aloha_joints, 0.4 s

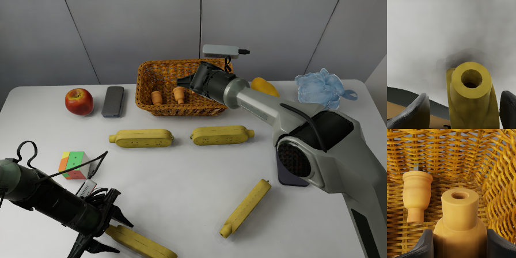R joints 35 140 -113 -45 42 65, 544 -43 116, 66 -7 -75, -6 -100 4, 29. L joints -4 107 -25 -60 44 -10, 149 172 32, -23 -58 -78, 90 -43 6, 52. Camera 9 3 687, 55 0 -83, 0 -100 0
[-0.076, 1.862, -0.428, -1.043, 0.759, -0.174, 0.52, 0.610, 2.452, -1.980, -0.782, 0.734, 1.136, 0.29]

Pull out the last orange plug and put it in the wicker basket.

[-0.061, 1.852, -0.424, -1.043, 0.751, -0.178, 0.56, 0.597, 2.618, -2.101, -0.931, 0.725, 1.134, 0.00]
